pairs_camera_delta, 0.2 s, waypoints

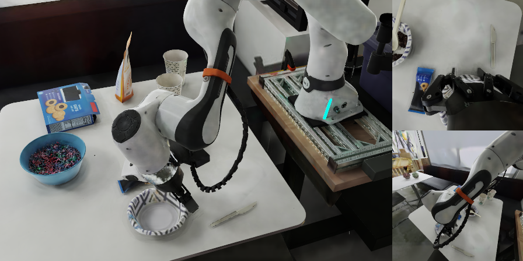R -25 180 1084, 33 55 76, 55 55 -63, 70. Camera 852, 1 -77 -64

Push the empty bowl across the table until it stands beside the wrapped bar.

position x=+11 y=-24 z=-11 rotation rx=-0.1 ry=+0.1 rz=+0.1 grip=-1
